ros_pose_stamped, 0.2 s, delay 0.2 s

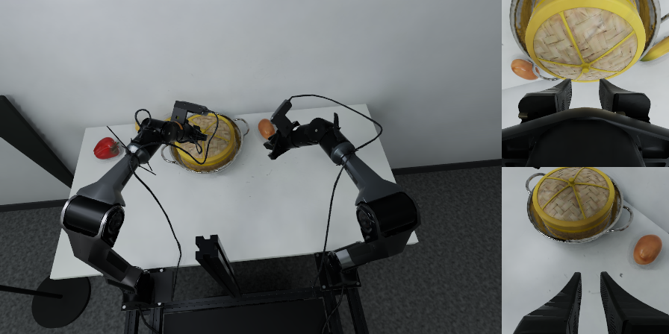R 353 -121 212, 41 53 -74, 78 -63 -2, 19. L 425 122 202, 55 -22 -80, 38 92 1, 33. Camera -142 -36 949, 49 -2 -87, -8 -100 -2
right_pose: {position: {x: 0.3526, y: -0.1205, z: 0.2123}, orientation: {x: -0.843, y: -0.399, z: -0.321, w: 0.163}}
right_gripper: {position: 0.0192}
left_pose: {position: {x: 0.4253, y: 0.1220, z: 0.2022}, orientation: {x: 0.185, y: 0.931, z: -0.058, w: 0.309}}
left_gripper: {position: 0.0334}

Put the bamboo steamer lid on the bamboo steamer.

finished: true
